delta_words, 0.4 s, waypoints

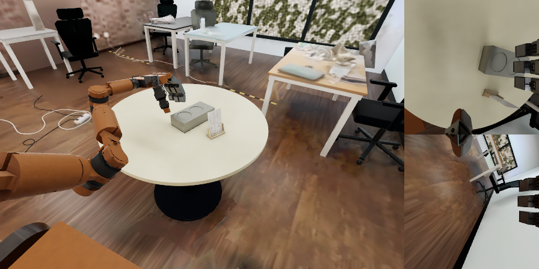R 607 735 197, 10 80 59, -96 -9 28, 114, tips -129 -30 147, -227 -163 111, -204 -195 108, -176 -221 95. L -154 461 789, 15 90 -40, -13 42 90, 114, tips -132 40 142, -208 171 112, -182 201 111, -153 225 99. Base. Head 24 39. Camera 673, 1 62 78, 100 -2 0

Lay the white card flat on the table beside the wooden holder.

R right 0 tipaway 0t500500500i501501501m501501501r500500500 L right 0 tipaway 0 close 1t500500500i501499501m500500500 B518504479
